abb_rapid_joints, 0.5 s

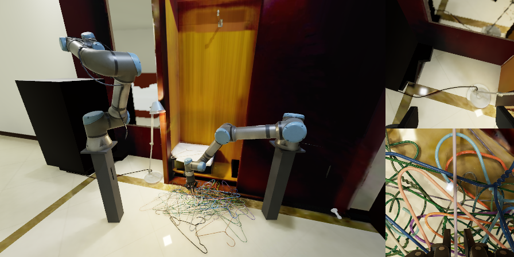R joints -209 15 45 -139 273 42, 190 8 97, -11 -13 -98, 32 -94 9, 18. L joints -45 -55 -109 -85 71 41, 380 710 1082, 49 0 -87, 1 -100 0, 88. Camera -946 46 1149, 93 -3 -35, -3 -100 1
T_ROB_R: MoveAbsJ [-209.1,15.1,44.7,-139.3,273.4,42.1], vmax, fine, tool0;
T_ROB_R: g_MoveTo 18.0;
T_ROB_L: MoveAbsJ [-44.7,-54.8,-109.3,-84.8,71.3,41.0], vmax, fine, tool0;
T_ROB_L: g_MoveTo 87.6;

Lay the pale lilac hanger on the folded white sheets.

T_ROB_R: MoveAbsJ [-209.0,16.5,43.3,-139.1,273.4,42.2], vmax, fine, tool0;
T_ROB_R: g_MoveTo 17.9;
